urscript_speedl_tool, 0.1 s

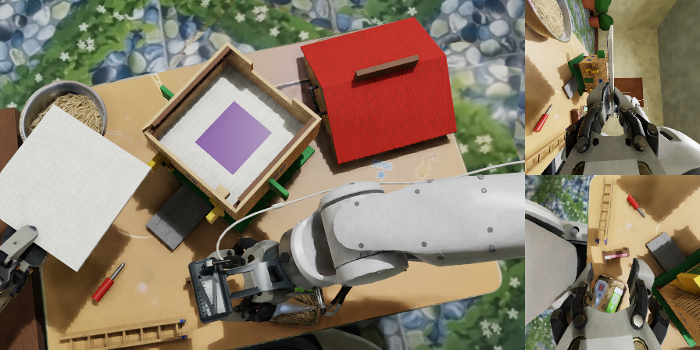R -55 876 65, -68 71 -21, -24 5 97, 62. L -280 781 130, 55 0 84, 0 -100 0, 5. Camera 949, 0 97 25, 100 0 0

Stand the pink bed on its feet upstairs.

speedl(in_tool([0.075, 0.010, 0.080, 0.22, 0.85, -0.43]), a=5) # right
rq_move(105) # right
speedl(in_tool([0.000, 0.000, 0.000, 0.00, 0.00, 0.00]), a=5) # left
rq_move(255) # left
